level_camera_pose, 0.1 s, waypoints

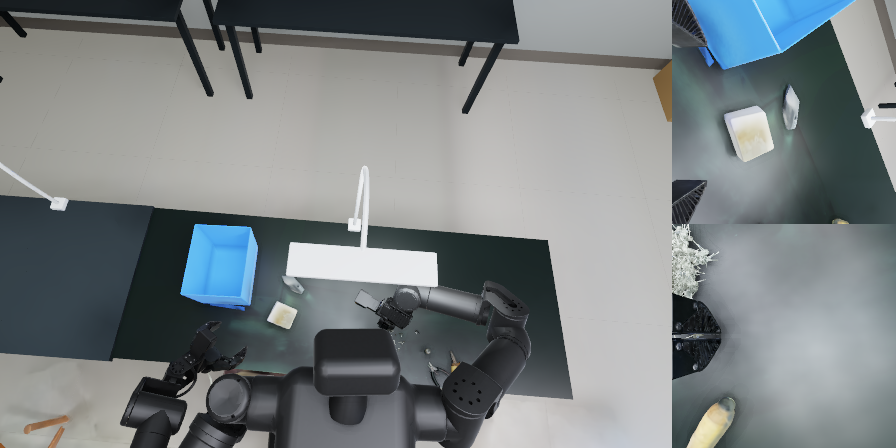R 198 1358 188, 0 100 0, 51 1 86, 5. L -289 1192 127, 45 72 53, 77 -1 -64, 108. Camera 1382, 1 92 38, 100 -2 0
R549839297500600500551501586005 L428798282545572553577499436108

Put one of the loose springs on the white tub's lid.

R549833297500600500552500585000 L428798282544572554578500437108
